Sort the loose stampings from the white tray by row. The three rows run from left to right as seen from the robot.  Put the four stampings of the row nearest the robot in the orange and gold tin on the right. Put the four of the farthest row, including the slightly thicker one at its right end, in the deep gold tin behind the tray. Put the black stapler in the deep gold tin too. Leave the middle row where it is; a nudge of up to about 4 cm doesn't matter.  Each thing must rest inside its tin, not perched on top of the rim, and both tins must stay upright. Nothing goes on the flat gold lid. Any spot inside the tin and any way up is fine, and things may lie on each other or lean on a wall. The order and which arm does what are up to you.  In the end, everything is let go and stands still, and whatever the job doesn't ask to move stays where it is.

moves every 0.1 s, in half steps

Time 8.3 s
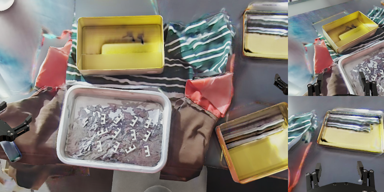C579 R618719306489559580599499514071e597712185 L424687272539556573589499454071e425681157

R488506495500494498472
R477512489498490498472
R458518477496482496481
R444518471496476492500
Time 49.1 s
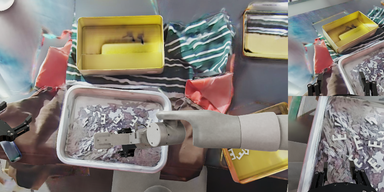C579 R483740252446584493487500599042e598669255 L424687272539556573589499454071e425681157

R454506495498496502500
R472504498
R478504499
R478506497500498500500
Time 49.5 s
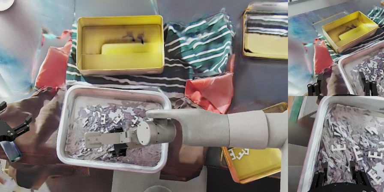C579 R477741252446583492485500599042e592670256 L424687272539556573589499454071e425681157

R476504496
R480504497
R484504497500498502500
R486504497
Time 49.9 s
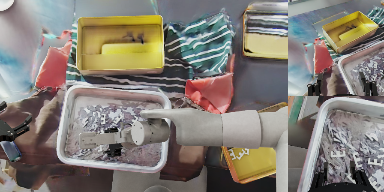C579 R473741252445583491484500599042e589671256 L424687272539556573589499454071e425681157

R488504497
R486504497
R488504497
R492502497
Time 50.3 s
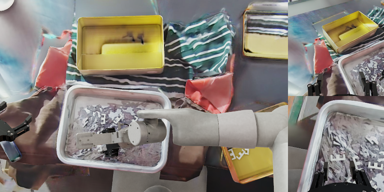C579 R471741252445583491484500599042e587671256 L424687272539556573589499454071e425681157

R496502496
hold
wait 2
R488510497
R476520496
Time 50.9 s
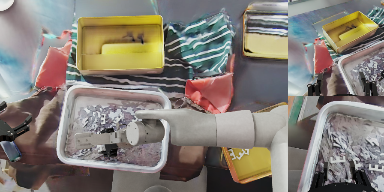C579 R470743252445583491484500599042e585672256 L424687272539556573589499454071e425681157

R476528494
R482532495
R492526497
R498518496
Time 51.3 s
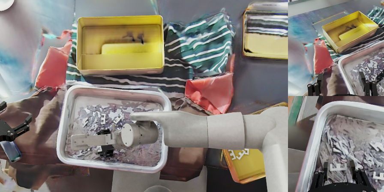C579 R467748251445583491484500599042e582674255 L424687272539556573589499454071e425681157

R500514498e501518490
R500514498e501520490
R500510496498500500496
R504510498
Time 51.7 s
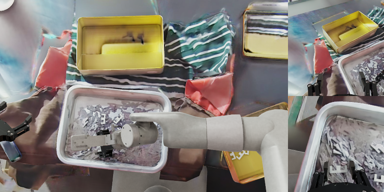C579 R466749251444582491483499599041e582676254 L424687272539556573589499454071e425681157

R506510498498500498491
R506510498498500498492
R506500498498500498494
R508490494
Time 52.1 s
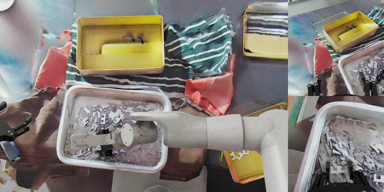C579 R466749251444583491483500599034e582676254 L424687272539556573589499454071e425681157

R506476496e508502498
R500464502e506500500
R500458500
R502456500
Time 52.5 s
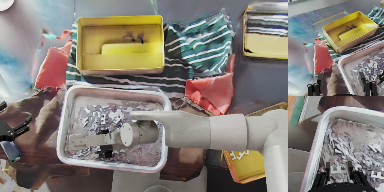C579 R467742251445583490483501599034e583676254 L424687272539556573589499454071e425681157

R500472502
R500490502
hold
hold
R516500501
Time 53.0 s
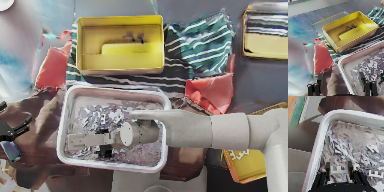C579 R467739251445583490483500599034e584675255 L424687272539556573589499454071e425681157

R530500500502498498500
R550500499
R566502496502498496500
R574504497
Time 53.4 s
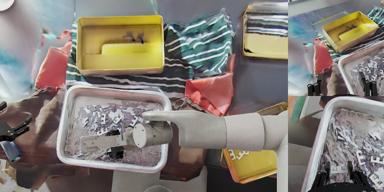C579 R477739250446584490482500598034e593673254 L424687272539556573589499454071e425681157

R574502497500496496500
R574500497
R572498499502498498500
R574498497502498496500
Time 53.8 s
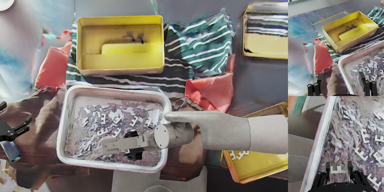C579 R490739249448584489480500598034e604669253 L424687272539556573589499454071e425681157

R574498497
R572496499502498498500
R572496497502498496500
R572494497502498496500
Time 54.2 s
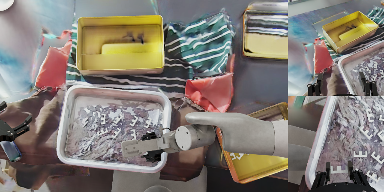C579 R504738248450586489478500598034e616663249 L424687272539556573589499454071e425681157

R572494497500496496500
R574494499e560478460
R572492499502498498500e559480454
R572492495
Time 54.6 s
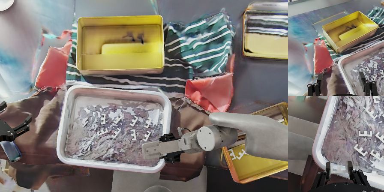C579 R520737247452587488475500597034e628657241 L424687272539556573589499454071e425681157

R572492495502498496500
R574492497
R570490498502498496500
R572490499
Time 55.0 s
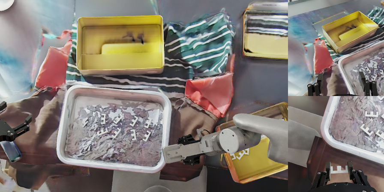C579 R534735245454588487473500596034e638651231 L424687272539556573589499454071e425681157

R572488499500498498500e542482435
R572490497500500496500e540486431
R570490496502500498500
R570490496502498498500
